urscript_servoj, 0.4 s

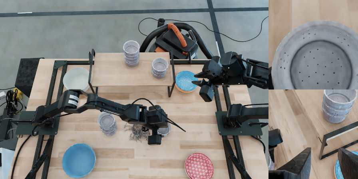R joints -22 50 63 -56 3 1, 105 -239 289, 32 66 -67, 90 -43 1, 27. L joints -4 134 97 -16 -1 0, -34 -116 38, -3 -59 -81, -100 5 0, 75. Camera -298 4 1022, 44 2 -90, 0 -100 -2
servoj([-0.3852, 0.8643, 1.1021, -0.9843, 0.0532, 0.0131]) # right
rq_move(167) # right
servoj([-0.0632, 2.3399, 1.6937, -0.2708, -0.0136, -0.0013]) # left
rq_move(17) # left

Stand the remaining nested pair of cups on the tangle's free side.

servoj([-0.0648, 2.3550, 1.6855, -0.2497, -0.0185, -0.0053]) # left
rq_move(146) # left
